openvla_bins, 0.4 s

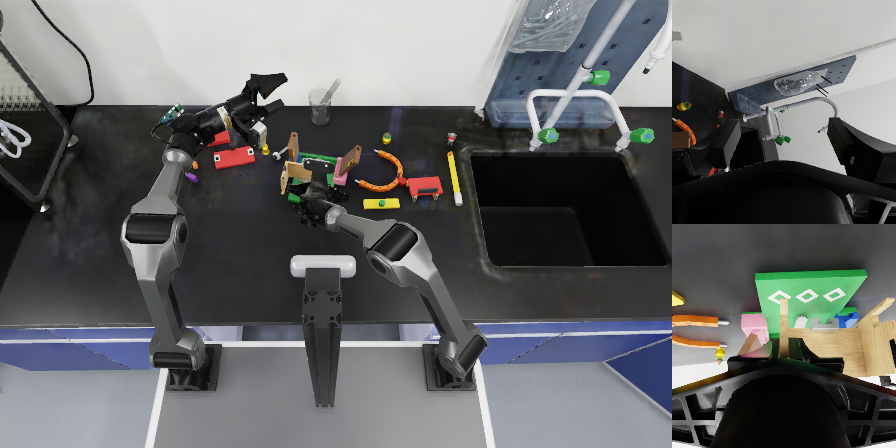R -43 -105 1156, 5 -32 95, -99 -17 0, 8. L -128 -299 942, 82 -48 32, 19 -29 -94, 86. Camera 1038, 2 -50 -87

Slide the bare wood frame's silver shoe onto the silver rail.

128 129 130 128 128 128 0 128 128 128 128 128 128 255
